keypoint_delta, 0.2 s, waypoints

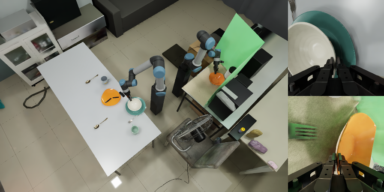R 931 2034 1390, 0 71 -71, 0 -71 -71, 5. L -176 2009 984, 26 91 -31, -58 41 70, 6. Camera 2086, 0 89 46, 100 1 0

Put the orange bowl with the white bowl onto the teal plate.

R500488500500497497500504503 L500492500503498496497503504
